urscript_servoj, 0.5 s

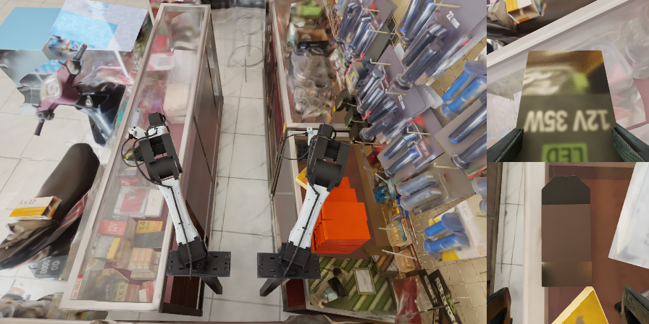R joints -18 136 83 -10 -10 -18, 500 -285 102, 49 2 -87, 4 -100 0, 78. L joints 22 147 106 -29 -44 -36, 448 459 139, -3 73 -68, 91 -26 -32, 52. Camera -154 13 1119, 51 0 -86, 2 -100 2
servoj([-0.3209, 2.3733, 1.4522, -0.1659, -0.1743, -0.3148]) # right
rq_move(53) # right
servoj([0.3880, 2.5590, 1.8427, -0.5007, -0.7611, -0.6217]) # left
rq_move(120) # left

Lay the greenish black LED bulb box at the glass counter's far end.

rq_move(49) # right
servoj([0.3438, 2.6824, 1.8956, -0.3082, -0.9067, -0.9907]) # left
rq_move(153) # left
